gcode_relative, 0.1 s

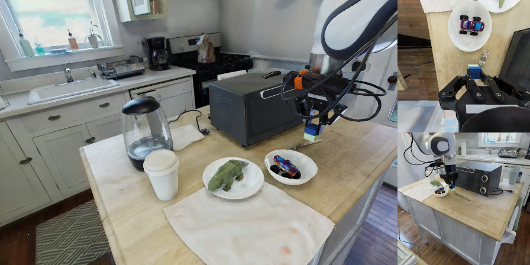R 524 -124 105, -1 2 -100, 100 -4 -1, 33. Camera 297 468 413, 71 -52 -47, -62 -78 -8

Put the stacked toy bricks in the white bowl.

G91 G1 X0.6 Y17.5 Z0.3 A-0.3 B-0.1 C-1.1 S0.0
